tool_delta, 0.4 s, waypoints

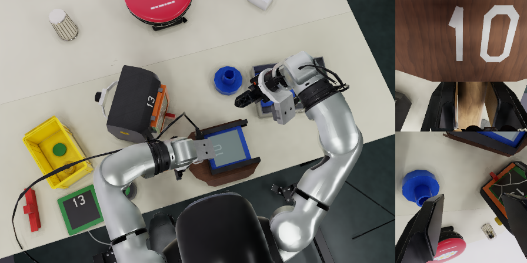R 115 782 272, -44 90 -5, -71 -38 -60, 55. L -46 912 133, -2 100 -3, 27 -3 -96, 22. Camera 955, 0 97 24, 100 0 0

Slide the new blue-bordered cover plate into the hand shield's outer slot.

R500500500500500500501 L502495508502500500478
